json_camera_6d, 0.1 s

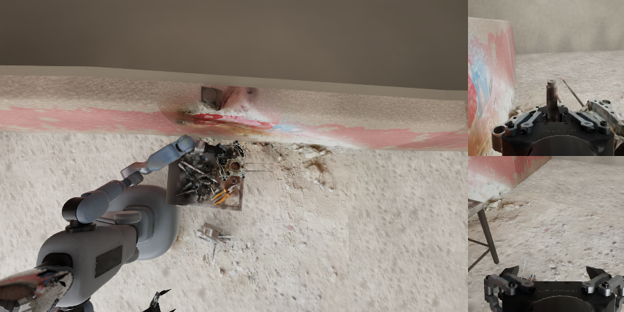R -333 789 1134, 79 -17 59, 29 95 -11, 103. L 1 -10 1267, 94 21 26, -19 98 -11, 16. Camera 1362, 0 -10 -99
{"right": {"position": [-0.333, 0.789, 1.134], "rotation": [0.545, -0.261, -0.797, 0.288, 0.951, -0.114], "gripper": 0.103}, "left": {"position": [0.001, -0.010, 1.267], "rotation": [0.277, -0.052, -0.959, -0.192, 0.975, -0.108], "gripper": 0.016}}

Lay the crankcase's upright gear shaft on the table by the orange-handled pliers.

{"right": {"position": [-0.333, 0.789, 1.134], "rotation": [0.545, -0.261, -0.797, 0.288, 0.951, -0.114], "gripper": 0.103}, "left": {"position": [0.005, -0.013, 1.239], "rotation": [0.253, -0.049, -0.966, -0.196, 0.975, -0.101], "gripper": 0.000}}
